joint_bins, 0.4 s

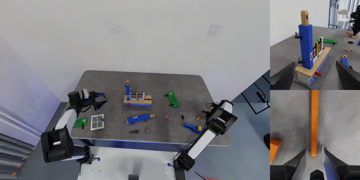R joints -42 132 107 -62 -3 -16, 329 -608 15, 0 0 -100, -46 -89 0, 24. L joints 17 78 46 2 75 30, 343 229 243, 49 -86 -15, -87 -50 1, 64. Camera -105 -5 890, 64 3 -77, 5 -100 1

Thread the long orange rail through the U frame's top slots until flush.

128 129 131 125 129 128 0 128 128 128 128 128 128 186
